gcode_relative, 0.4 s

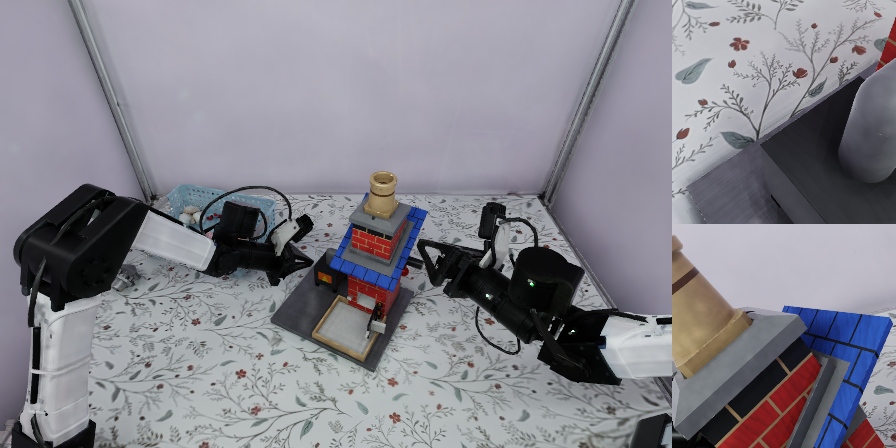R 288 -139 232, 84 53 -7, 43 -74 -52, 61. L 420 93 65, 35 -79 -50, -92 -40 -1, 0. Camera -184 17 678, 77 1 -64, 1 -100 -1

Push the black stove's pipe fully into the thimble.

T1 G91 G1 X0.0 Y0.0 Z0.0 A0.0 B0.0 C0.0 S61.7
T2 G91 G1 X12.6 Y-2.3 Z3.5 A-0.3 B-1.0 C-1.8 S0.0
